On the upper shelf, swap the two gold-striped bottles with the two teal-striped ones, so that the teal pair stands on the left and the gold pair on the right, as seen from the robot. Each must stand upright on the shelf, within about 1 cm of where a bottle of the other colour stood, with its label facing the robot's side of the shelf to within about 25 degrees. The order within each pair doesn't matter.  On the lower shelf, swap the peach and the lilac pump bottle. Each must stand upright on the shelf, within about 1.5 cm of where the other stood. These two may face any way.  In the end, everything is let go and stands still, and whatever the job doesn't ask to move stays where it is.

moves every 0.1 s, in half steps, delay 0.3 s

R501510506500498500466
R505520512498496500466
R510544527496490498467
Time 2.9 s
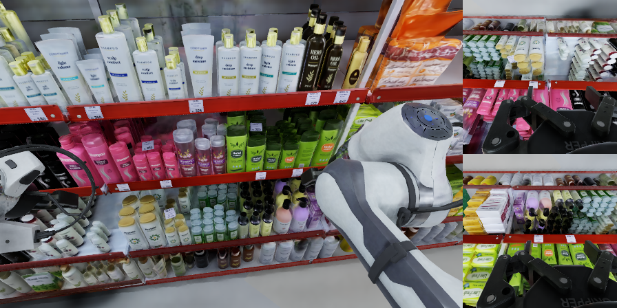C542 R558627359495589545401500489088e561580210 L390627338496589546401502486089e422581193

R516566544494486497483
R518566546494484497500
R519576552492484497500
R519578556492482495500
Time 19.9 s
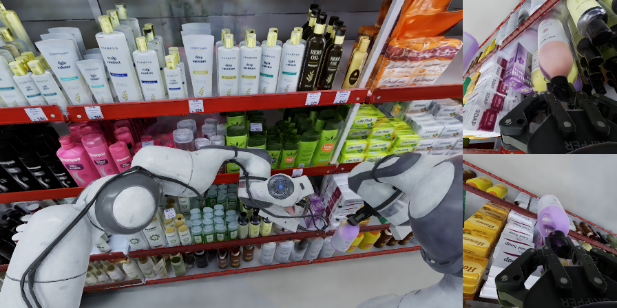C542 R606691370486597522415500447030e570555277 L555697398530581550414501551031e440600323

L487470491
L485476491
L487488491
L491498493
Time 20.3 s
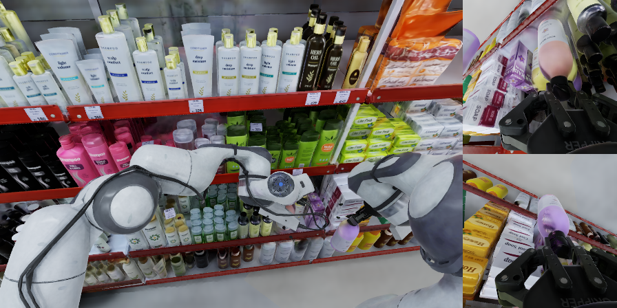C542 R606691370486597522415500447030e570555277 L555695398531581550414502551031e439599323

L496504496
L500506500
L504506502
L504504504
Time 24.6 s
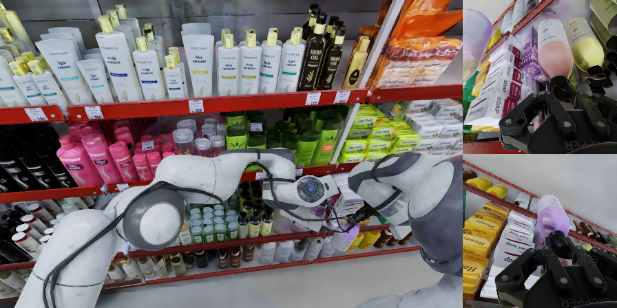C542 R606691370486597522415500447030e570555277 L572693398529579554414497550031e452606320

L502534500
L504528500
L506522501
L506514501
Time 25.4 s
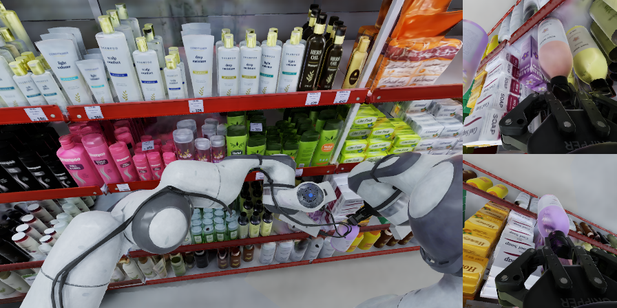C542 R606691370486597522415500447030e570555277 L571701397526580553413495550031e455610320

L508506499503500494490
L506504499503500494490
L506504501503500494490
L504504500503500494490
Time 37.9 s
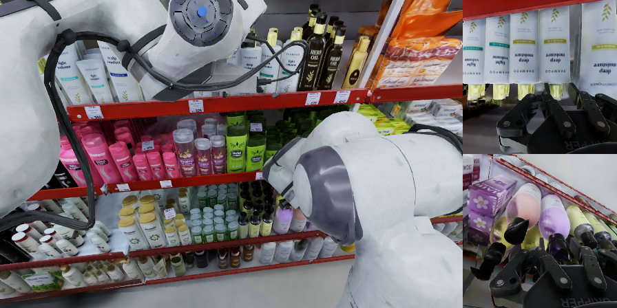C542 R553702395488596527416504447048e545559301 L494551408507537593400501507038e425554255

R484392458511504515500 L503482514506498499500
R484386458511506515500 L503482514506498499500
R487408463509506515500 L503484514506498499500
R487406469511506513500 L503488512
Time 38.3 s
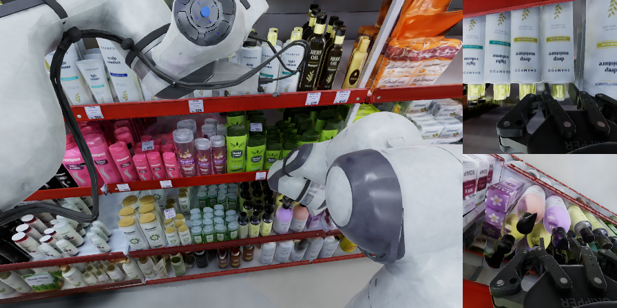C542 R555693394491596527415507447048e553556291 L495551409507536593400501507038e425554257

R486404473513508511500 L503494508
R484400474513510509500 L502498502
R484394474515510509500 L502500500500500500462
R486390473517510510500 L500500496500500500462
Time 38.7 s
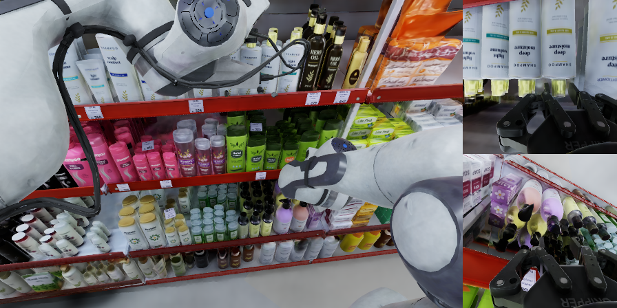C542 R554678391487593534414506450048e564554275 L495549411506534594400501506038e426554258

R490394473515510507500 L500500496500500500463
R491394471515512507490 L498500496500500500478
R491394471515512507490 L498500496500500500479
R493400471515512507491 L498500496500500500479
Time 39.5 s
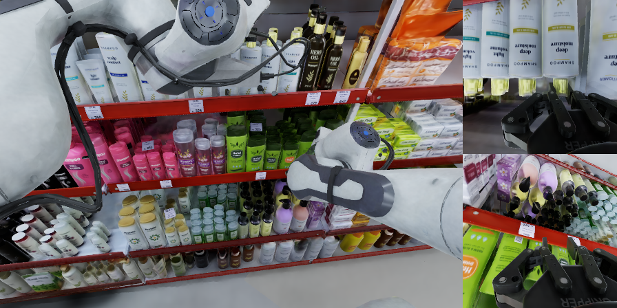C542 R550651391483586549409506458038e569557251 L495549411506534594400501506021e426554259

R495376469520516506500 L494424503
R497376472520516506500 L496440500
R498378474520514504500 L502462496
R502392478518514504500 L509486493494504501490
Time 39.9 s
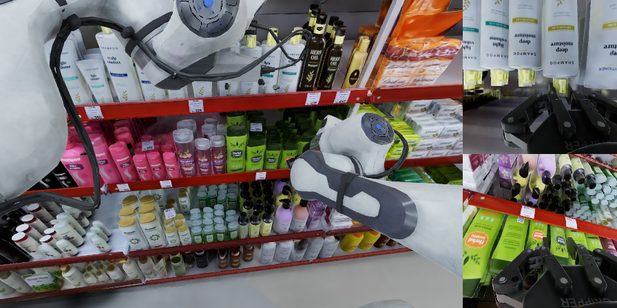C542 R548637390483580557407506463038e569561240 L494544411506532595400502506021e426554259

R501396488516514503500 L512500479492504501490
R500398496514514503500 L511504465492504501490
R502402500514514503500 L508502455492504501490
R501400506514516503500 L503502442494502501490
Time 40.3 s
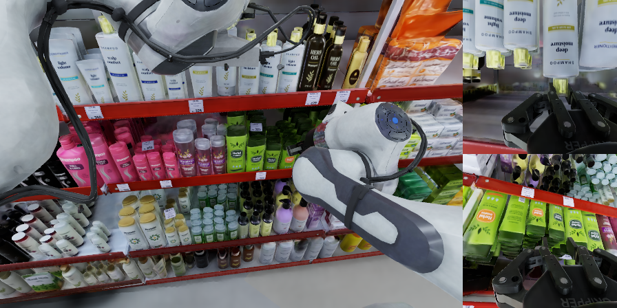C542 R545620388483573566405507469038e569565230 L493537411505530595400501505021e426554260

R501400510514516503500 L496502431494500503490
R501402510514516503500 L491506427494498503490
R501400514514514503500 L482508428494498503490
R501398516516514503500 L474510433496498504490
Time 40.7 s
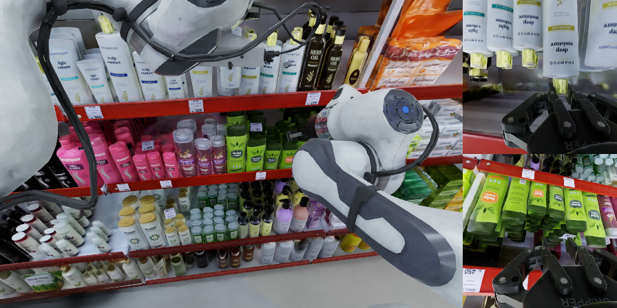C542 R544606390484567573404506473038e567567227 L496536408507531595400502507021e426554258

R501402516516514503500 L469512441
R500400520516516505500 L444512449
R500398522516516505500 L424512453
R500402524516516505500 L411510458
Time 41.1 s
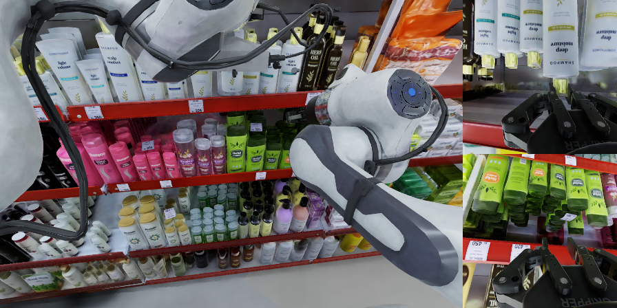C542 R542593392486561578403506478038e565567226 L497536401507531595400502506021e426554251

R499404528516516503500 L399508457
R499408532516516503500 L396508454
R499410536514516503500 L394508452
R501430534512514503500 L416510456
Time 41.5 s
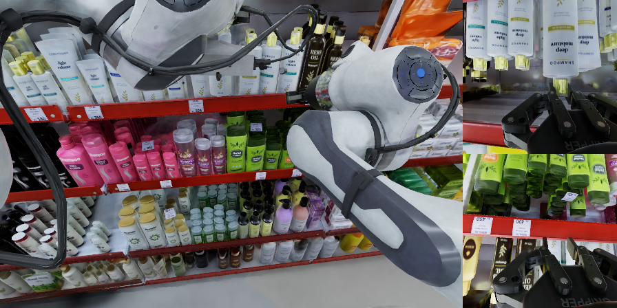C542 R541579393488554584402504483038e562567226 L488536397505532595400501505021e424554244

R501428534512512503500 L418510456
R501424534512512505500 L418510456496506498490
R499414536514514505500 L410510456496506498490
R501426532512514503500 L423510459498506498490
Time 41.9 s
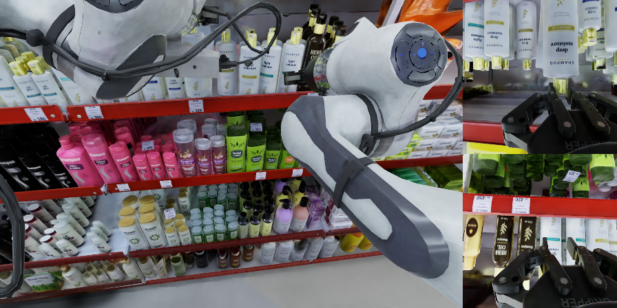C542 R539568396491547588401503488038e559566227 L474536394504532595400500504021e420555237

R501430530512512503500 L425510459498506498490
R503438530510512503500 L435510460498506498490
R503442528510512503500 L439510462498506498490
R504446526508510503500 L447508465498508498490
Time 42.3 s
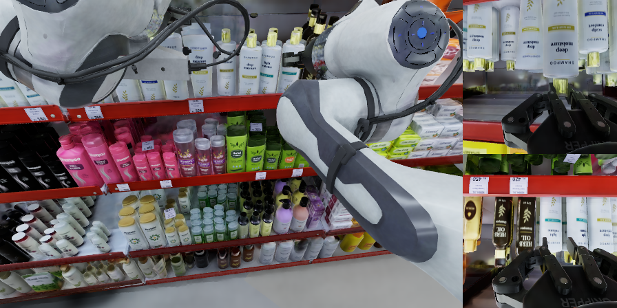C542 R538558398492542590400501491038e556564229 L462536391503533594400500503021e417556231

R504452524508510501500 L455508468498508496490
R504460520506510501500 L466510471498508496490
R506466521506510501500 L472510473498508496490
R506470519506508501500 L478508476498508496490
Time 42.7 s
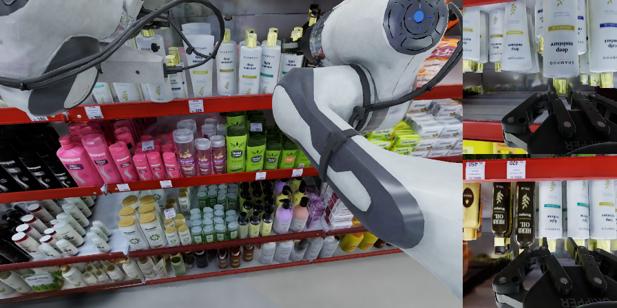C542 R537551400494538592400500493038e554563231 L453536389503533594400499503021e414557227

R507470517506508501500 L480508476498508496490
R507472517504508500500 L480506476500508496490
R507472517504508500500 L480506476500508498490
R507474517504508500500 L484506476500508498490
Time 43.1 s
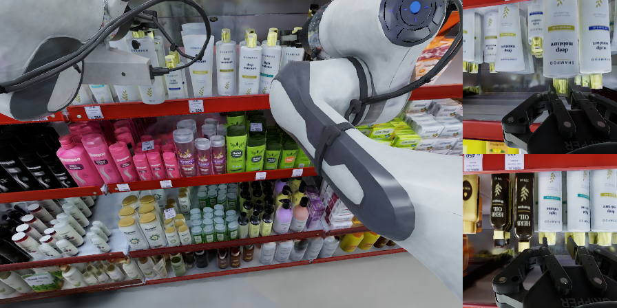C542 R536547401495537593400500495038e552562232 L448536388503533594400500503021e412558225

R509480515504506500500 L490508477498508496490
R509484515502506500500 L496506480498508496490
R509486513502506500500 L500506480498508496490
R509486513502506500500 L500506482498508496490
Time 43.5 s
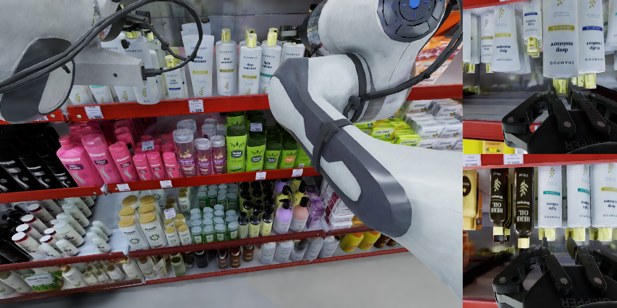C542 R536545402496535593400499496038e552562233 L446536387503533594400499503021e411559224

R509486513502506500500 L500506482498508496490
R507488513 L497506484500506498490
R503492508 L497504488
R501496506 L499504492
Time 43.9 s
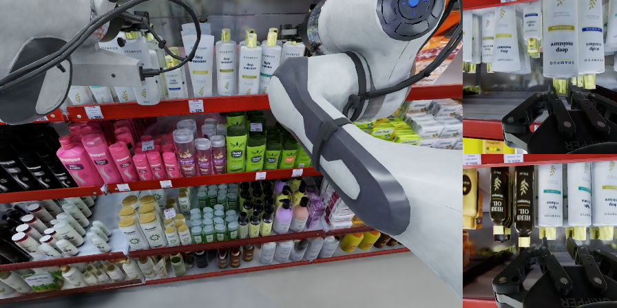C542 R537545402496535594400499496038e551562233 L446537387504533594400500504021e410559224

hold
hold
L504498504
R498500496 L504498504
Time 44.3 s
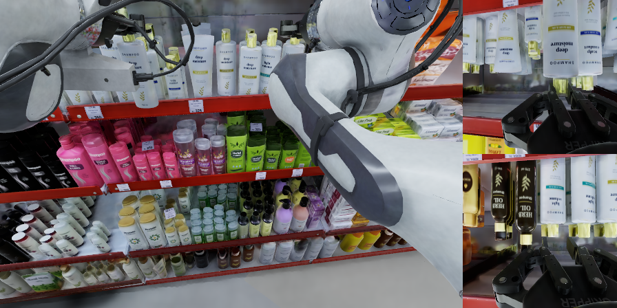C542 R537543404498535594400499498038e551561235 L445537384506533594400501506021e409560222

R500500496 L502498504
R500500496 L502498504
L502498504
L502498504
L502498504
L502498504
L502498504
L502498504
L502498504
L501498506
L501498506
L500496504
L500496504
L498494502
L498496502
hold
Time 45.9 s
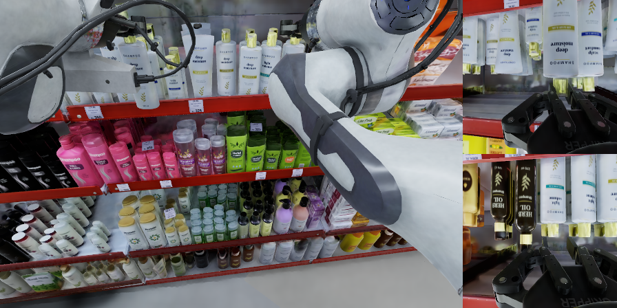C542 R537543404498534594400499498038e551561235 L445538384507533594400501507021e409560222

hold
R500504498
R500504498
R499508510
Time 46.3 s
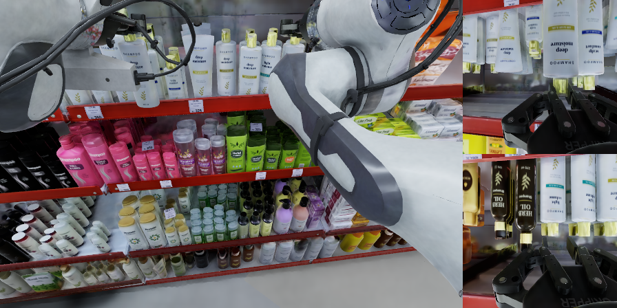C542 R537543404498534594400499498038e551561235 L446537385507533594400501507021e409560222

R500512522
R499522552
R499528580
R499526580
R499522580
R498512572
R497498556
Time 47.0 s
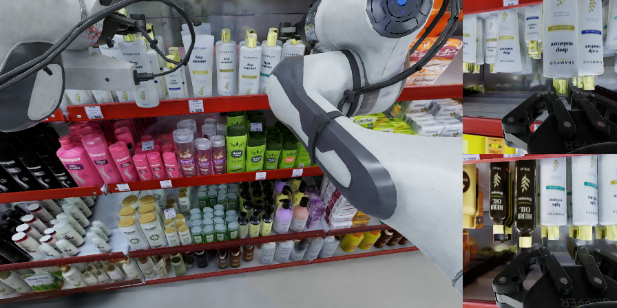C542 R537546407498535594400499498038e551560237 L445537385506533594400501506021e409560222

R496492542
R495490532
R496490526
R496492524
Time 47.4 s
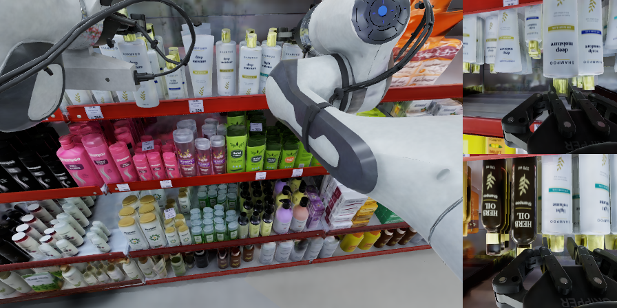C542 R538549413498535594400499498038e551558243 L445537385506533594400501506021e409560222

R496492524
R498494524502502500462
R498496520502500500462
R499498514500500500464
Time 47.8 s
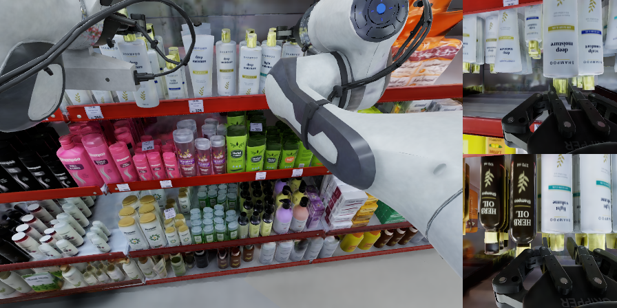C542 R537548414498535594400499498038e550557244 L445537385506533594400501506021e409560222

R499498506500500500479
R499480506500500500479
R499462506500500500479
R499436508
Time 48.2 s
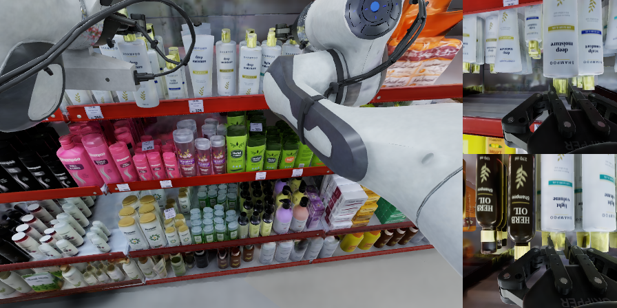C542 R537548416498534594400499498021e550557246 L445537385506533594400501506021e409560222

R501410510
R502422504
R504446496
R507472470
R509488447
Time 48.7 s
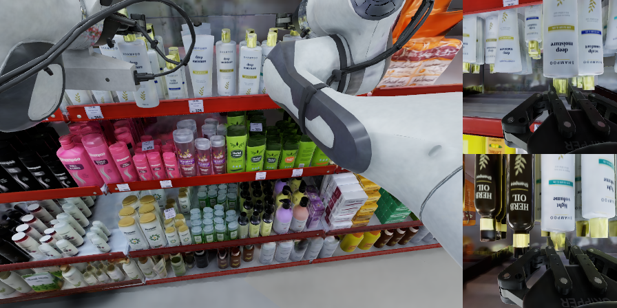C542 R537541417498534594400499499021e550557247 L445537385506533594400501506021e409560222

R511494421
R513496395
R513502383
R511508378
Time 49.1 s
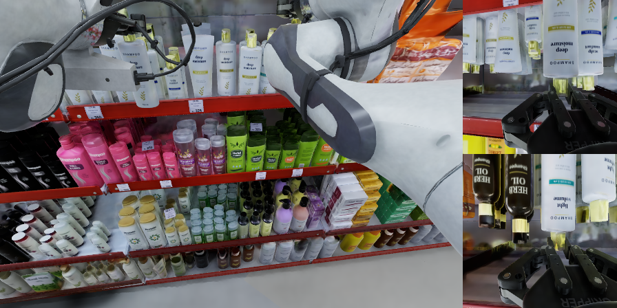C542 R536536417499533594400499499021e550556248 L445537385506533594400501506021e409560222

R485514398498494500490
R461516420498490502490
R433518440498486502490
R412518454500484502490
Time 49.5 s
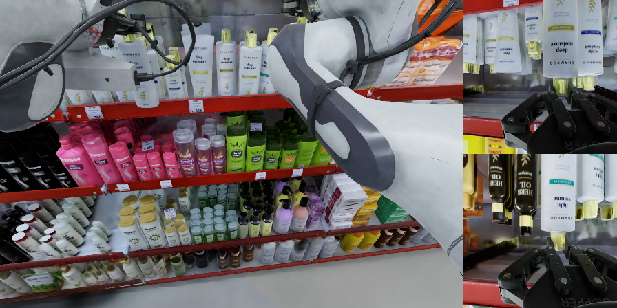C542 R538534407500533594400500500021e549559240 L445537385506533594400501506021e409560222

R401516459500482504490
R427512463500486504490
R427508463502486504490
R425506467502486504490
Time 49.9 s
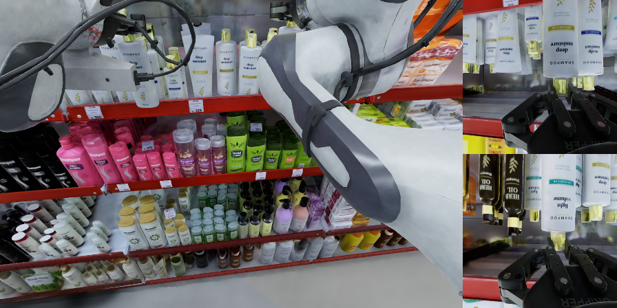C542 R528535402496533594400501495021e550561236 L445537385506533594400501506021e409560222

R411504466504484504490
R424504469504486504490
R428502473502486504490
R436502478501486506490
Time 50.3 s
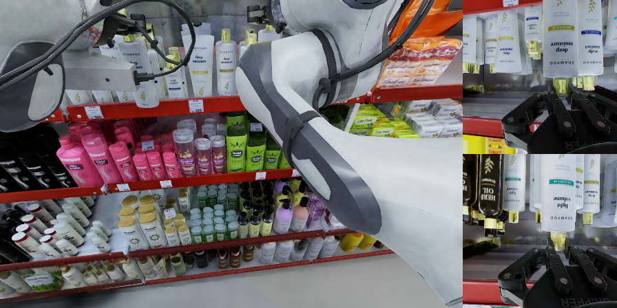C542 R517536400491533594401502490021e550561236 L445537385506533594400501506021e409560222

R440500481501486506490
R443498483501486506490
R451498484501488506490
R459496484501490506490
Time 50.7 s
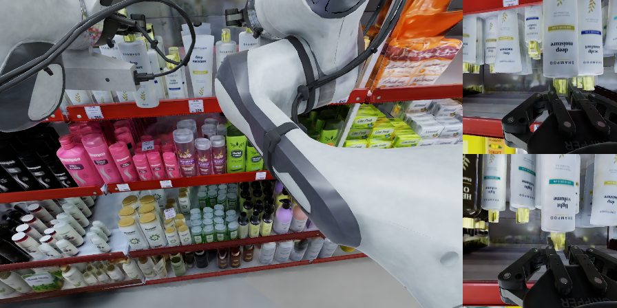C542 R506536398486532594401502485021e549561236 L445537385506533594400501506021e409560222

R465494485501490506490
R469492485499492506490
R471492485499492506490
R471492485499492506490
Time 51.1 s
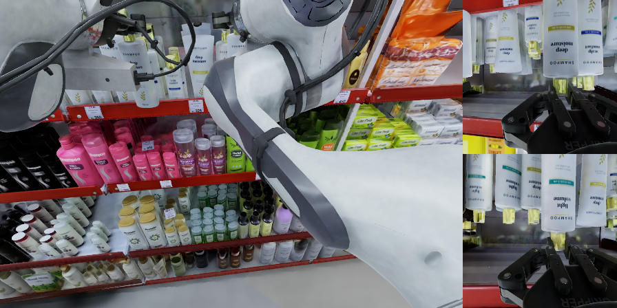C542 R500537397483531594402502481021e549561236 L445537385506533594400501506021e409560222

R471492485499492506490
R475492486499492506490
R481490486501492506490
R487490487502494504490
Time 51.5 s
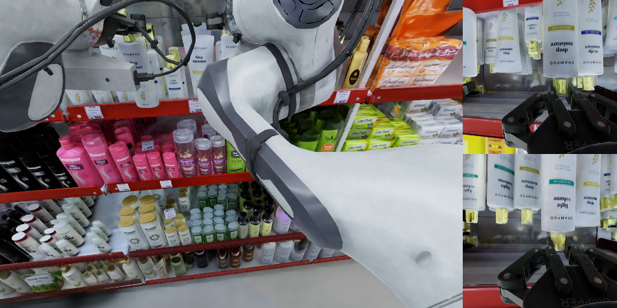C542 R496537397482531593402502480021e548560237 L445537385506533594400501506021e409560222

R491490487500494504490
R491492487500494504490
R493492487500494504490
R493494487500494504490
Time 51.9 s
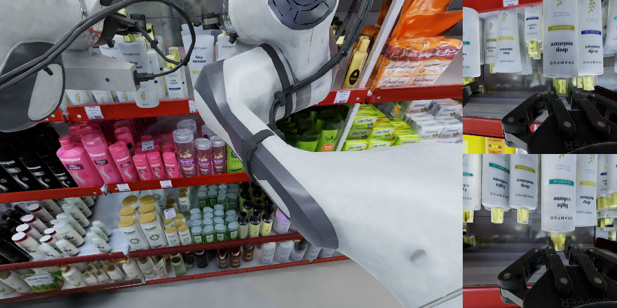C542 R495537397481530593402502479021e548560237 L445537385506533594400501506021e409560222

R499494490
R505496492
R509498495
R506500497
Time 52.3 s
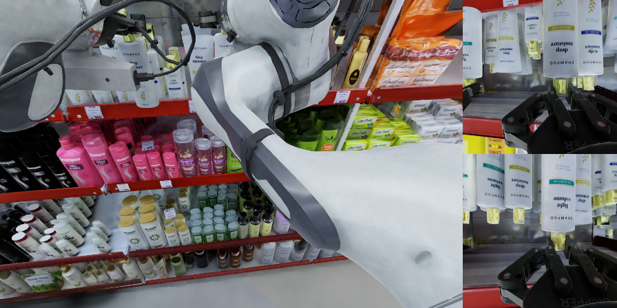C542 R493536396478530593403499477021e549560237 L445537385506533594400501506021e409560222

R504502496
R502502496
R500502496
R500502496
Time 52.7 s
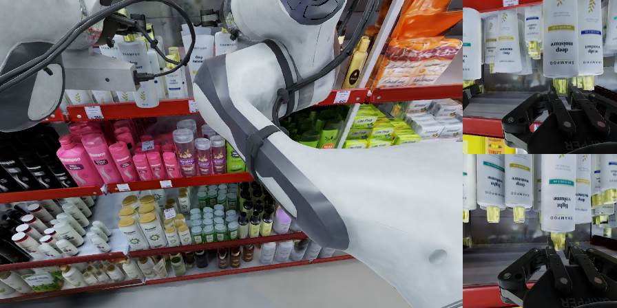C542 R493536396477530593403500476021e550560237 L445537385506533594400501506021e409560222

R500502496
R500502496
R502502496
R502502496
R502502496
R502504496
R502504498
R502504498
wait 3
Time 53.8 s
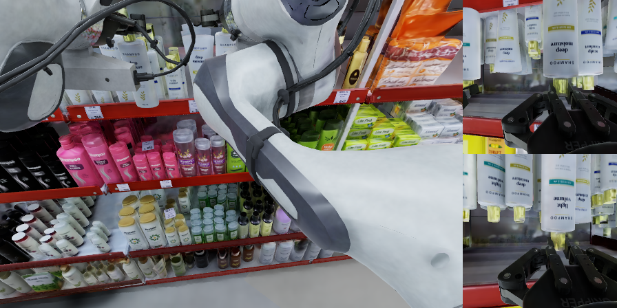C542 R494536395477530593403500476021e550560237 L445537385506533594400501506021e409560222

hold
R499500506504500500490
R499500512510500501490
R498500526510500501490
R499502538510500501490
R498502550506500501490
R495500560
